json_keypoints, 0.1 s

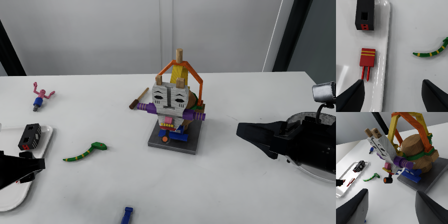R 278 -166 192, 66 69 -28, 50 -69 -52, 49. L 286 288 78, 64 1 -77, 14 -98 10, 65. Camera -2 -21 470, 76 1 -65, 0 -100 -1
{"right": {"points": [197.8, -248.4, 226.0, 260.1, -141.4, 209.8, 295.0, -189.6, 173.9]}, "left": {"points": [209.0, 286.0, 170.1, 292.0, 245.9, 82.4, 279.8, 329.1, 73.6]}}

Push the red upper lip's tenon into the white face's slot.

{"right": {"points": [197.7, -248.4, 225.9, 259.9, -141.2, 209.9, 295.0, -189.8, 173.7]}, "left": {"points": [220.0, 318.2, 172.2, 296.4, 282.6, 76.8, 277.6, 364.9, 68.8]}}
